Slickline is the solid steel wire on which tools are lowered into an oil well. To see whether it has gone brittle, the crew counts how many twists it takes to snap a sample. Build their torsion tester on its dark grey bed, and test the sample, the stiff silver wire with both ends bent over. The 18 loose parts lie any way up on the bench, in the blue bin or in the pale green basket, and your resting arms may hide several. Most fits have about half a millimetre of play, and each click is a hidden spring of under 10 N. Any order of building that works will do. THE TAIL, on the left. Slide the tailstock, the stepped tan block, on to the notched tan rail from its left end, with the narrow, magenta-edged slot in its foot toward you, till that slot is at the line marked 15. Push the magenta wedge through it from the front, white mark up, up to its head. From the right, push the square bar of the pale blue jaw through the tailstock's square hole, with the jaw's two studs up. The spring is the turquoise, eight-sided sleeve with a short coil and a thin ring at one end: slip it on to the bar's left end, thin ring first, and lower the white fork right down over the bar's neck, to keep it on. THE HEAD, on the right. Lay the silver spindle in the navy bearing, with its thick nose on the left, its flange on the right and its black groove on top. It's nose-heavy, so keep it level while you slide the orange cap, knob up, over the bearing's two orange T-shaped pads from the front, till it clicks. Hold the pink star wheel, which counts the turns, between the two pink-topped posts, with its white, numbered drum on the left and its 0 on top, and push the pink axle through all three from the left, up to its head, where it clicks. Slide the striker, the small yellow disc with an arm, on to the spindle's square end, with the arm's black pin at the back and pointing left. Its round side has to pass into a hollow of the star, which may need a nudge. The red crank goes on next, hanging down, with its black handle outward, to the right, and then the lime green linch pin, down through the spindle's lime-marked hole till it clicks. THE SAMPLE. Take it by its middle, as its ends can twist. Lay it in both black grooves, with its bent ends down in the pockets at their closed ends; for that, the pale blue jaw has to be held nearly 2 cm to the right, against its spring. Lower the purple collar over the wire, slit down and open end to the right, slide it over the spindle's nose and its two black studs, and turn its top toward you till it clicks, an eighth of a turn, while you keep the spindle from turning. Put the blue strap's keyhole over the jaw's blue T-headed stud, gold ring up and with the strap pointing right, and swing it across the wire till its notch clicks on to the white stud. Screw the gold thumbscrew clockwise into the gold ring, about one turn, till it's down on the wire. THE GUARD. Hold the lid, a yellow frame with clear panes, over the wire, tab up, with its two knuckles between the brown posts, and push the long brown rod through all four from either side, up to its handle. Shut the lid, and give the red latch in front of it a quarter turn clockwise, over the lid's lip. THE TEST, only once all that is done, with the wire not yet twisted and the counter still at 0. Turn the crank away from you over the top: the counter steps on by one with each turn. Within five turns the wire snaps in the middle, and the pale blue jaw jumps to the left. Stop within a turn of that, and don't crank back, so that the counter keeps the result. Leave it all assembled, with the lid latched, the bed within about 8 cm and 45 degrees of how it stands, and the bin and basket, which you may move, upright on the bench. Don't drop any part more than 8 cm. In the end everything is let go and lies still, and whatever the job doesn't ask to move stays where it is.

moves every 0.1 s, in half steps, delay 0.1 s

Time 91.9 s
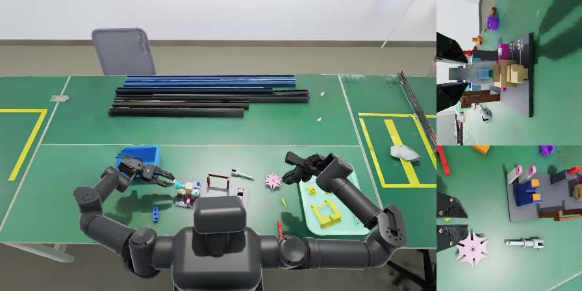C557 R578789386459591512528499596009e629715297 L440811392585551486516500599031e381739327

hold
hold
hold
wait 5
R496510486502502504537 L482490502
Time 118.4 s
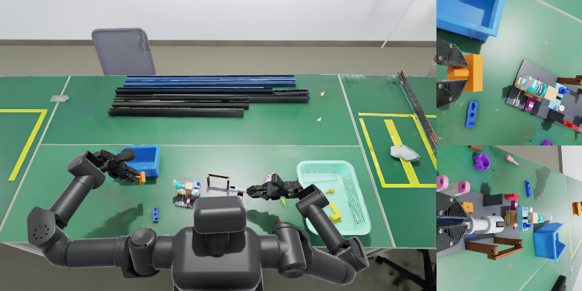C557 R535809378416551515518501598010e615760286 L400789388541591510525500403020e367716297

R498514488
R499504496
hold
hold
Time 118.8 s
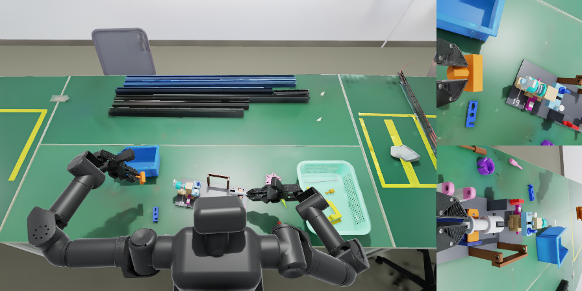C557 R535811376415552514517501599010e615760285 L400789388541591510525500403020e367716297

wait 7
R498504500502500502491
R498510500502502504491
R500512498
R500510498
R500510500
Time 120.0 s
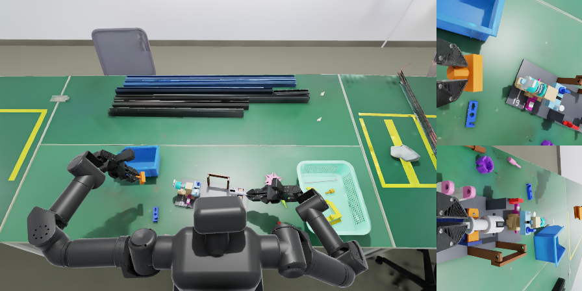C557 R535812376415550515517500598010e614761284 L400789388541591510525500403020e367716297

R498512500
R498510500
R498506502
R500508502
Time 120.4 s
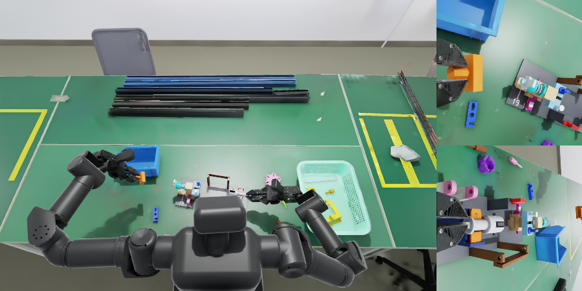C557 R535814376415550515517500598010e613762284 L400789388541591510525500403020e367716297

R500508500
R500512500
R500516500
R500512502
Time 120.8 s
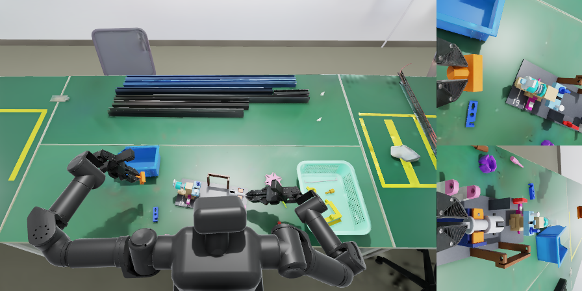C557 R535816376415550515518500598010e613762284 L400789388541591510525500403020e367716297

R500512500
R500514500
R500512500
R500508500
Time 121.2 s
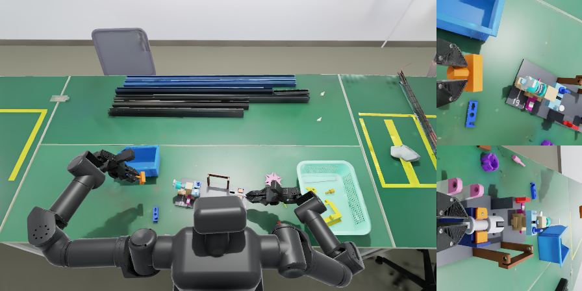C557 R535818376415550515518500598010e612763284 L400789388541591510525500403020e367716297

R500508500
R500508500
R502508500
R502506500
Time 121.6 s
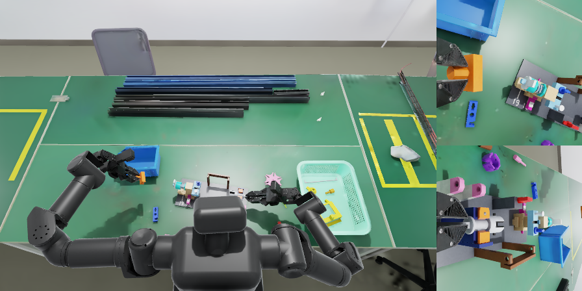C557 R535819376414549515518500598010e611764284 L400789388541591510525500403020e367716297

R500504500
hold
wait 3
L516502498494492501490
L531504494490482501490
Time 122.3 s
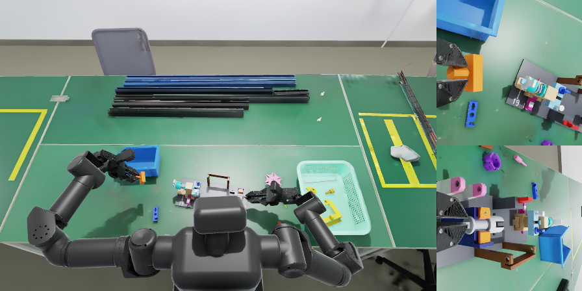C557 R535820376414550515517500598010e611764285 L401790388540591510527499404020e367716298

L556502493488474500490
L565502490484468498490
L585504485478460499490
L595504484474452499490
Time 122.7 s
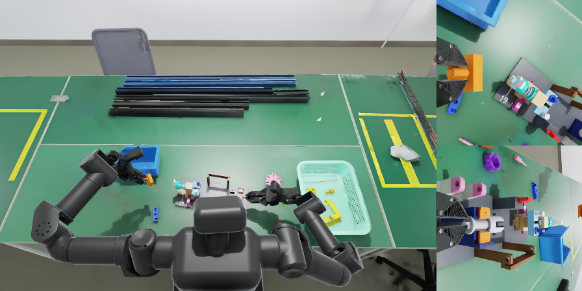C557 R535820376415550515517500598010e611764285 L411792385539592508548487413020e368718303

L587502485478460499490
L569498491484468500490
L550500496486472500490
L544500494488476500490e515500538
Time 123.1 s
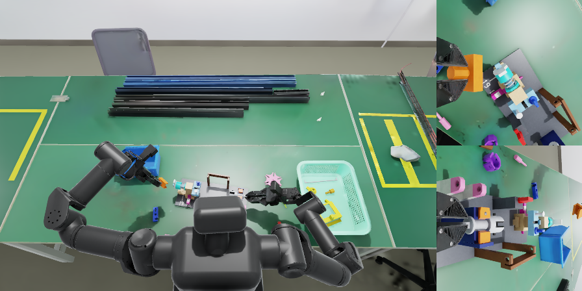C557 R535820376415550515517500598010e611764285 L428793382537593504570475433020e371722316

L540502495488476500490e512490529
L534502498488476500490
L540504497488474500490
L544508494486472500490
